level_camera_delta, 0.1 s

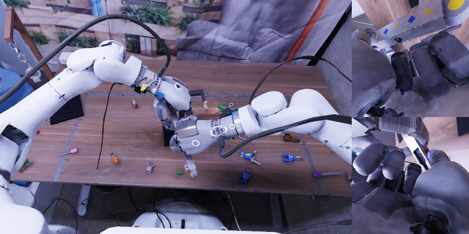R 14 608 363, -35 63 69, 92 10 38, 18, tips -46 -151 237, -45 -177 237, -19 -135 143, 4 -133 146, 21 -137 140. L 3 600 388, -8 100 -3, 92 9 38, 18, tips -77 153 214, -79 181 216, -35 141 113, -14 141 109, 7 145 107. Camera 881, 0 81 58, 100 0 0

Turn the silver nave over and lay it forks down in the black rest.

R500501499500500500482t500500500i500500500 L501500500500500500512t498496501i499502500
